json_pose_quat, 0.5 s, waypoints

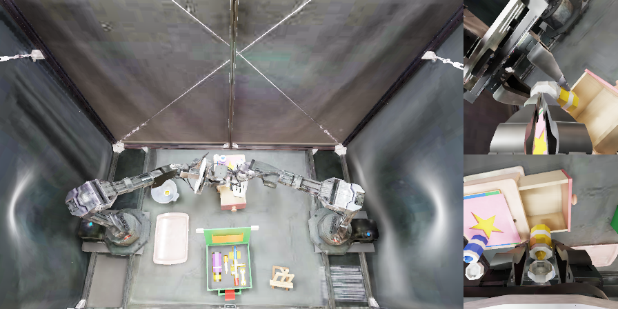R 162 -4 185, 3 37 -93, -100 7 0, 30. L 166 27 221, -4 -94 -35, -63 29 -72, 0. Camera -204 20 1248, 43 -2 -90, 0 -100 2
{"right": {"position": [0.162, -0.004, 0.185], "rotation": [0.138, -0.671, 0.717, 0.129], "gripper": 0.030}, "left": {"position": [0.166, 0.027, 0.221], "rotation": [0.208, 0.264, -0.777, 0.532], "gripper": 0.000}}

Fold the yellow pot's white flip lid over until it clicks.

{"right": {"position": [0.163, -0.003, 0.185], "rotation": [0.139, -0.671, 0.717, 0.128], "gripper": 0.000}, "left": {"position": [0.164, 0.001, 0.205], "rotation": [0.212, 0.263, -0.778, 0.530]}}
